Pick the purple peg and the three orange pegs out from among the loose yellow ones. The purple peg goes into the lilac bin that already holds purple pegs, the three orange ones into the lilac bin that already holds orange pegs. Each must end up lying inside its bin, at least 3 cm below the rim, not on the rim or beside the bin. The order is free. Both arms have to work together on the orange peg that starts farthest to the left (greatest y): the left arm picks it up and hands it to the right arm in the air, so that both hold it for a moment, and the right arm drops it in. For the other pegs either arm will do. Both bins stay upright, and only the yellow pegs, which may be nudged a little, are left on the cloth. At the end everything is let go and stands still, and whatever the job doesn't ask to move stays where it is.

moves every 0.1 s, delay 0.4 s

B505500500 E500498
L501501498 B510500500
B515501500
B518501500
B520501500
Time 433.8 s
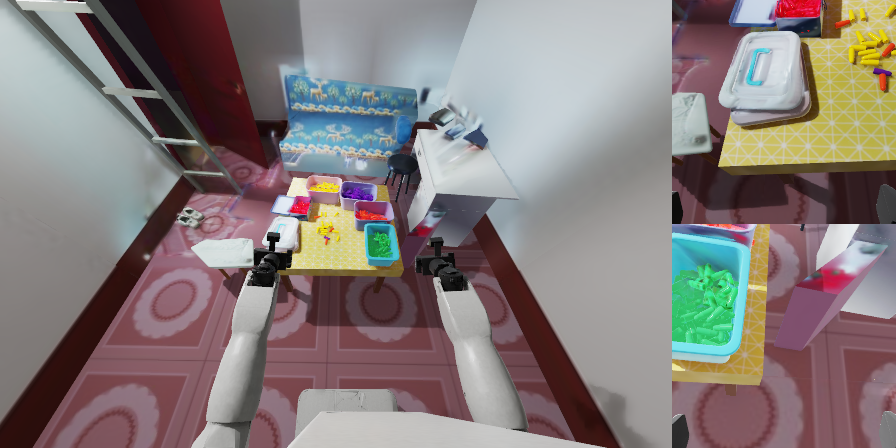C551 R592689361512563577598482500089e580655211 L439685364490560579599516500089e449655212 E500551

B520501500
B520502500
B520502500
B520502500
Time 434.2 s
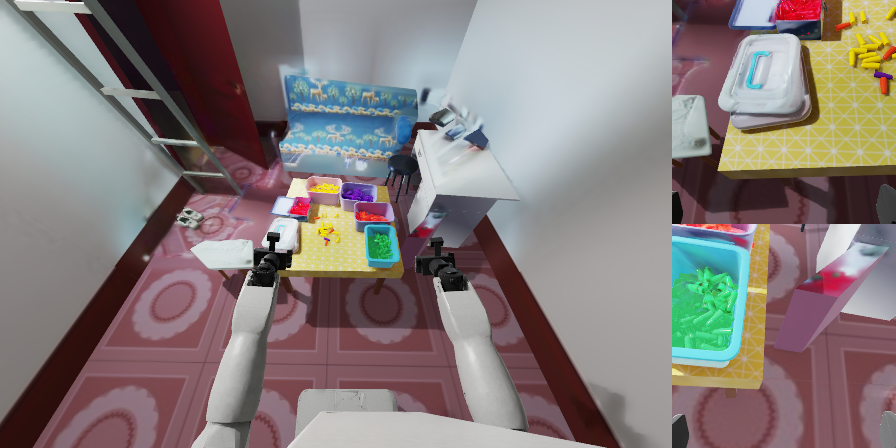C551 R593687360511563577598482500089e582653210 L440683363490560579599516500089e450653211 E500551

B520502500
B520502500
B520502500
B520502500
